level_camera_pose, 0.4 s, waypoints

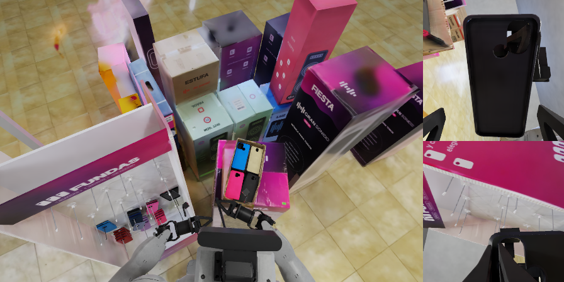R 32 1068 290, -90 -7 42, 5 96 26, 7. L -8 1129 229, 96 -7 27, 0 -97 -26, 88. Camera 1348, 0 87 49, 100 0 0
R508767323410493542505596526007 L498782307596493527500403474088

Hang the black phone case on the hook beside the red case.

R507767322409491541502596526000 L498780308597492525498403474090
